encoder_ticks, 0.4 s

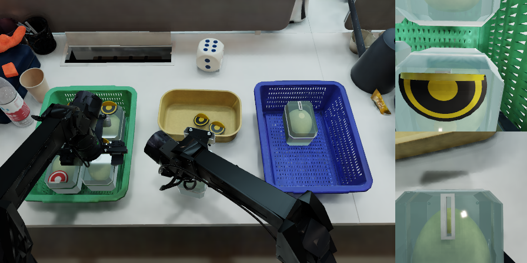R joints 51 127 111 -63 23 64, 350 19 79, 37 -12 -92, -26 -97 2, 78. L joints -6 104 84 -63 -1 -8, 364 267 92, 9 1 -100, 3 -100 0, 78. Camera -1 4 872, 51 1 -86, 2 -100 0
2633,3491,3305,1327,2306,2772,78,1975,3228,3003,1335,2032,1957,78

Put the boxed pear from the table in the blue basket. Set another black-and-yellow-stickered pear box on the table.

2630,3475,3301,1319,2311,2764,63,1973,3222,3022,1312,2029,1957,63
